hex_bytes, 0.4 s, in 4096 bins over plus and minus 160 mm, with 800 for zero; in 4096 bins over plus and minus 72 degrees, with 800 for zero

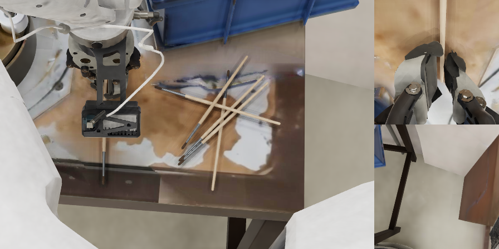R 466 547 442, -8 57 82, 99 -1 10, 120. L -63 832 423, 0 100 0, -100 0 -4, 3. Camera 845, 5 92 40, 100 -6 0

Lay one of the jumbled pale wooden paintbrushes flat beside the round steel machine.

8008008008008008000007FC7FD7FE800800800DA1
